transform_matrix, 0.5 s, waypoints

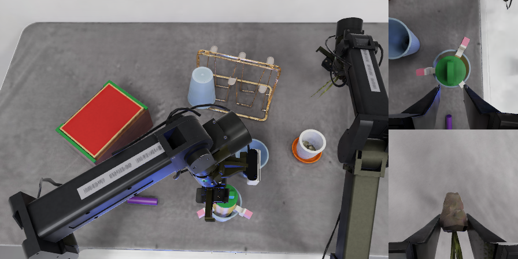R 589 -412 63, 36 -31 -88, -72 -69 -5, 31. L 188 -38 210, -4 -25 -97, -100 7 2, 30. Camera 1 -6 864, 44 3 -90, 2 -100 -3
right matrix: 0.596 -0.721 0.355 0.589 -0.654 -0.692 -0.307 -0.412 0.467 -0.049 -0.883 0.063; gripper: 0.031
left matrix: -0.062 -0.997 -0.041 0.188 -0.966 0.070 -0.251 -0.038 0.253 0.024 -0.967 0.210; gripper: 0.030

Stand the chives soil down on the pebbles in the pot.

right matrix: 0.405 -0.884 0.236 0.495 -0.914 -0.379 0.146 -0.371 -0.040 -0.274 -0.961 0.113; gripper: 0.025
left matrix: -0.061 -0.997 -0.041 0.188 -0.966 0.070 -0.250 -0.038 0.253 0.024 -0.967 0.210
